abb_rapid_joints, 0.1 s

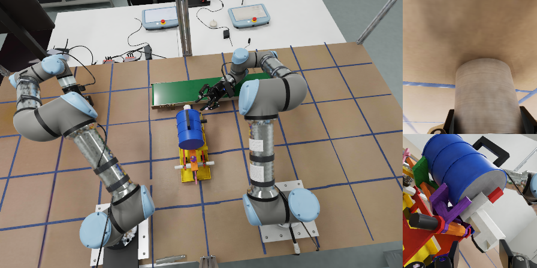R joints 88 -36 64 -27 -40 134, 526 -48 149, -59 81 2, 57 40 72, 48. L joints -63 -148 -45 -121 100 9, 596 586 54, -68 -18 -71, 24 -97 1, 71. Camera -36 -11 1019, 42 -3 -91, -11 -99 -2
T_ROB_R: MoveAbsJ [87.8,-35.7,63.6,-27.1,-39.9,134.4], vmax, fine, tool0;
T_ROB_R: g_MoveTo 48.2;
T_ROB_L: MoveAbsJ [-63.1,-148.3,-45.1,-120.6,100.1,9.3], vmax, fine, tool0;
T_ROB_L: g_MoveTo 70.5;

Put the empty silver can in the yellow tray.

T_ROB_R: g_MoveTo 47.9;
T_ROB_L: MoveAbsJ [-63.1,-147.2,-43.7,-122.9,100.0,9.3], vmax, fine, tool0;
T_ROB_L: g_MoveTo 30.7;
